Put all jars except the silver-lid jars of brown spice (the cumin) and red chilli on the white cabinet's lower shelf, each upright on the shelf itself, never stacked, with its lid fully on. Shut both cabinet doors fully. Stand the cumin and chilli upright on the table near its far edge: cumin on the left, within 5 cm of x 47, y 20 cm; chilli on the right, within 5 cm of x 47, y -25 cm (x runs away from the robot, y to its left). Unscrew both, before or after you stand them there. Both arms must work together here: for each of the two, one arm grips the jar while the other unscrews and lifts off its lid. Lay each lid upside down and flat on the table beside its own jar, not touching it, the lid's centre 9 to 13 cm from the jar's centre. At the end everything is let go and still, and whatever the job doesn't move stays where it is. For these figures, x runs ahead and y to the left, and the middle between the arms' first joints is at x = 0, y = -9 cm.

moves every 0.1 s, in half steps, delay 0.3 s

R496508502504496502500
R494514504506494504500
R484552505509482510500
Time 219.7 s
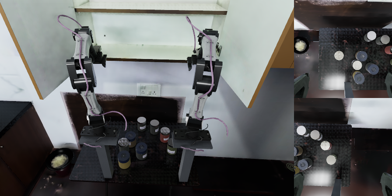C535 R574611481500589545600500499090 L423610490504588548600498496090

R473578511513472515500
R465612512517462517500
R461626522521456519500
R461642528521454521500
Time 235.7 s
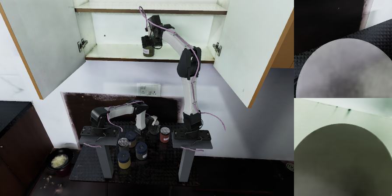C535 R502589531475556579595501530077 L516766521543551575587499451090

R504508494 L506506500
R502508496 L506504500
R502508496 L506504500
R500508498 L504504498
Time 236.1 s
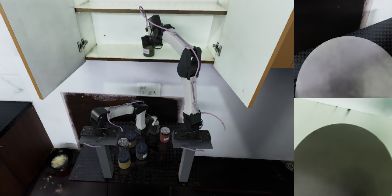C535 R503589531475556579596501530077 L516766521542551575587500451090

R500508498 L502504498
R500508498
R500508498
R500508498
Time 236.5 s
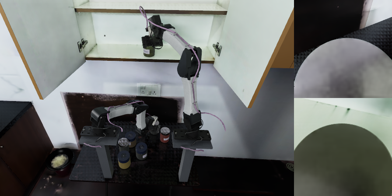C535 R503589531475556579596501530077 L517766522543552574587500450090

R500508498
R500508498
R500508498
R500508500
R500506500
R500506500
R500506500
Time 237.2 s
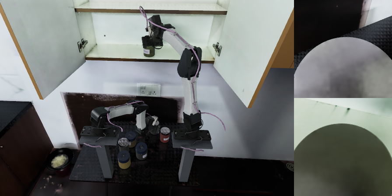C535 R503589531475556579595500530077 L517767521543552574586500450090

R500506500
R500506500498498500514 L500498502502500498460
R500506500498498500513 L500498502502500498460
R498506500498498500512 L500498502500500498460
R496500502 L500498500500500500460
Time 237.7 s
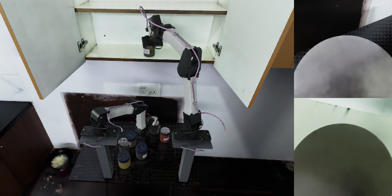C535 R503590530475557579595500530083 L517767521543552574586501450078

R494496504 L500498500500500500460
R494496504
R494490498 L511464517506500494490
R495484490506500504500 L522430531510500491490
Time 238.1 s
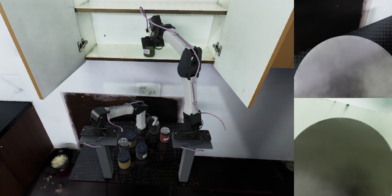C535 R504591530476558578595499530089 L517767521543552574586500450078

R499478478508502504500 L524392535513498487490
R502474466508502504500 L532354542517498485490
R509470450508504504500 L530314544519496483490
R513474441508506504500 L534278548523494479490
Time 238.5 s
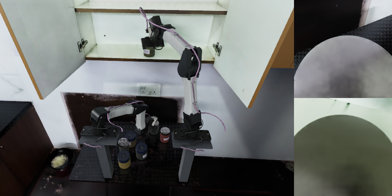C535 R504592529476559577595499530089 L515767520543554573586500449078

R524492427504508500500 L524252543525490477490
R530506421502510500500 L512244539525488475490
R534524418500512498500 L496246530525484477490
R534536416500514496500 L483256521523480479490
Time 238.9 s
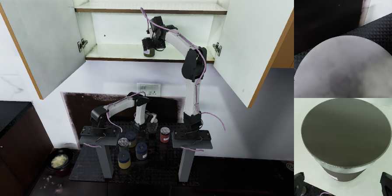C535 R507592517476559577595499531089 L512746517541557571586502449078

R534554414498516494500 L471262515521478481490
R534566414498518494500 L463268510519478481490
R534578416500518494500 L454274504517478483490
R532584420502518494500 L444282497515478485490
